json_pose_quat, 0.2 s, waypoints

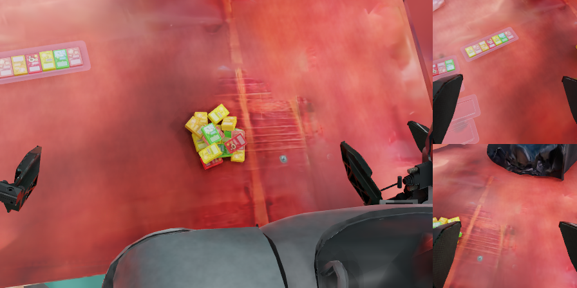R 171 -116 159, 88 28 -38, 31 -95 0, 82. L 148 285 169, 75 -29 -59, -31 -95 7, 82. Camera -7 195 696, 29 -22 -93, -2 -98 22
{"right": {"position": [0.171, -0.116, 0.159], "rotation": [0.084, -0.820, -0.130, -0.550], "gripper": 0.082}, "left": {"position": [0.148, 0.285, 0.169], "rotation": [0.101, 0.883, -0.123, 0.441], "gripper": 0.082}}

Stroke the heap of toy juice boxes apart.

{"right": {"position": [0.178, -0.093, 0.140], "rotation": [0.107, -0.829, -0.220, -0.504]}}
